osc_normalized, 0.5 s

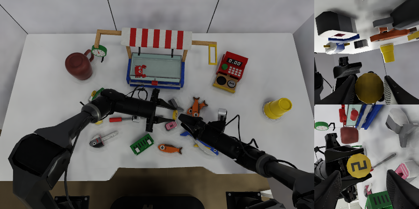R 285 -94 92, 57 78 -27, -14 -24 -96, 54. L 310 -53 87, -11 -92 -37, 96 -19 19, 33. Camera 127 2 757, 31 -1 -95, -2 -100 0

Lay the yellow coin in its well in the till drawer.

[0.056, 0.074, -0.022, 0.000, 0.000, 0.000, -0.08, 0.000, 0.000, 0.000, 0.000, 0.000, 0.000, 0.45]
